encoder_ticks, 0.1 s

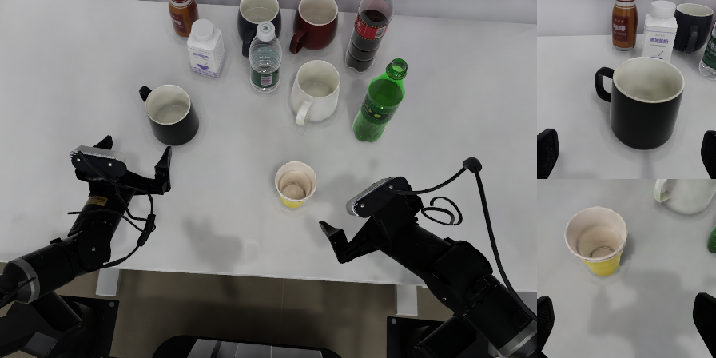R joints 39 49 -31 -3 32 2, 195 -149 140, 54 45 -71, 63 -78 -2, 100. L joints -38 63 -14 -58 -34 38, 285 213 111, 91 -13 -40, -13 -99 3, 100. Camera -19 -18 872, 33 1 -94, 6 -100 2
2491,2603,1696,2013,2410,2073,100,1620,2769,1885,1388,1660,2481,100

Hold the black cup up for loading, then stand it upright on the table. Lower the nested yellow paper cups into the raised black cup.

2517,2663,1667,2001,2380,2076,100,1535,2853,1839,1297,1555,2496,100
